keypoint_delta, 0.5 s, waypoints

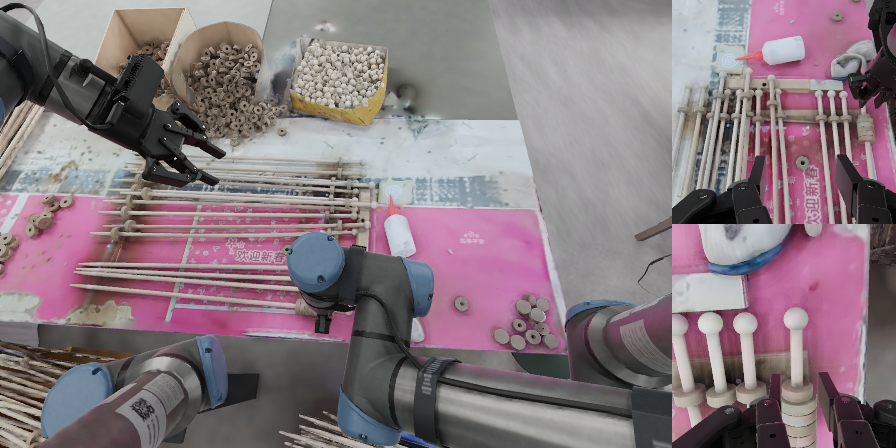R -42 689 133, 1 100 0, -10 0 -100, 28. L -219 423 314, 60 80 -3, -5 0 -100, 50. Camera 748, -3 90 43, 100 4 0

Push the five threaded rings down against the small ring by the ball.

R500439500501499522496499477 L500500500
